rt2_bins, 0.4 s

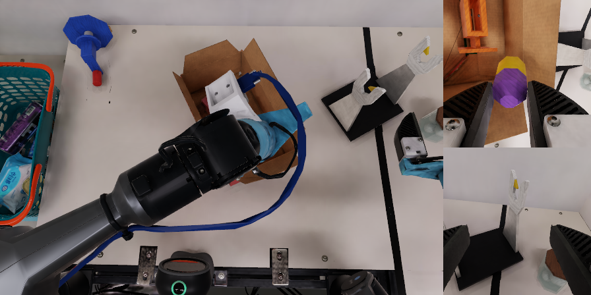R 311 -407 185, 96 -4 -29, 0 -99 14, 82. L 274 -107 196, 36 -34 -87, 37 -81 47, 33. Camera 110 -32 700, 27 1 -96, 1 -100 -1

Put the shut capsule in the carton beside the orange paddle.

0 126 98 91 140 135 103 14 128 128 127 128 128 128 255
